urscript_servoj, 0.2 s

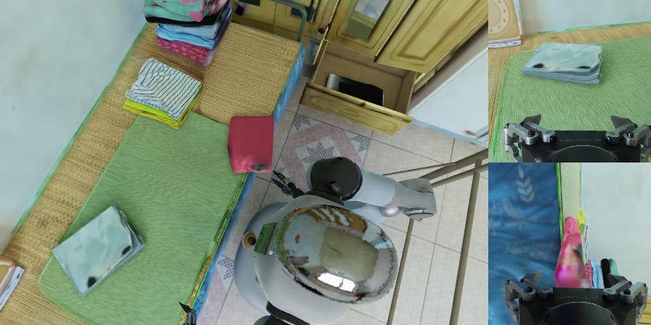R joints -121 76 17 96 -59 -21 61, 147 -298 31, 94 -32 -11, 10 -6 99, 99. L joints 111 -77 -73 -137 -19 34 39, 303 335 180, 79 -20 -58, -26 -97 -2, 103. Camera 144 50 1233, 11 -28 -95, -93 -37 0
servoj([-2.1150, 1.3298, 0.2940, 1.6708, -1.0311, -0.3674, 1.0564]) # right
rq_move(12) # right
servoj([1.9434, -1.3440, -1.2755, -2.3856, -0.3263, 0.5947, 0.6742]) # left
rq_move(0) # left

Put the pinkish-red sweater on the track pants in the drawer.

servoj([-2.0123, 1.3001, 0.2828, 1.6082, -1.0026, -0.3943, 1.0719]) # right
rq_move(10) # right
